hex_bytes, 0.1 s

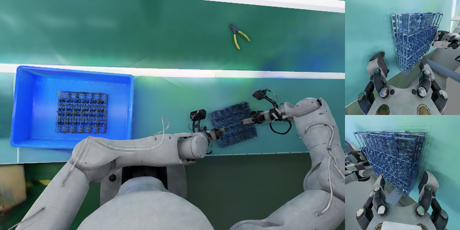R 481 803 9, -56 81 -17, 77 59 24, 92. L 321 798 -44, 68 70 22, 67 -71 21, 84. Camera 838, 14 99 4, 99 -14 0

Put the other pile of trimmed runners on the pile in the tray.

8047D38117FE80880039D7FD80A8048008008004A4
